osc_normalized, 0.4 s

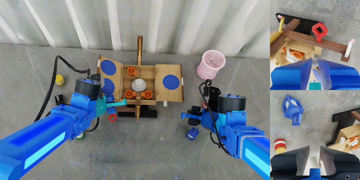R 386 -193 110, 53 30 -79, 3 93 37, 23. L 421 83 113, 50 -33 -80, 2 93 -37, 12. Camera 145 4 802, 42 0 -91, 1 -100 1

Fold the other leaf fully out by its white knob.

[0.000, 0.000, 0.000, 0.000, 0.000, 0.000, 0.42, 0.003, 0.019, -0.074, 0.000, 0.000, 0.000, 1.00]
